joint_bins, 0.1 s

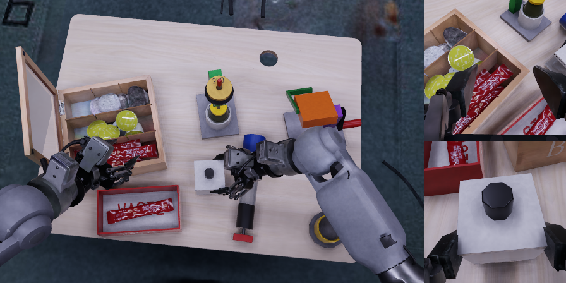R joints -33 58 -12 87 -1 -17 -69, 415 16 47, -9 70 -71, 99 13 1, 70. L joints 56 -9 -3 -132 -77 31 -17, 424 203 192, 61 -35 -71, -50 -86 -1, 59. Camera 169 -5 1165, 29 3 -96, 9 -100 0

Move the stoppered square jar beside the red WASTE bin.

128 128 127 127 128 129 129 83 128 128 128 128 128 128 128 173
